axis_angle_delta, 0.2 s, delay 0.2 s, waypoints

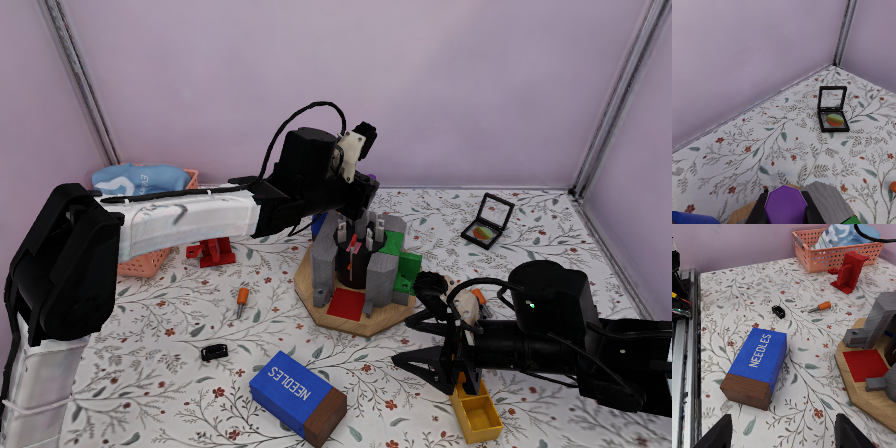R 171 -74 186, 31 86 -39, 94 -34 -1, 61. L 469 -33 223, 70 -63 -34, -67 -74 0, 22. Camera -171 12 679, 76 2 -65, 2 -100 0

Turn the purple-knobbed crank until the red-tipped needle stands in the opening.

right position: 0.0 0.0 0.0; rotation: -0.83 0.56 0.00 0.4; gripper: 6.2
left position: -0.7 -0.9 0.0; rotation: 0.00 0.24 -0.97 1.6; gripper: 1.1
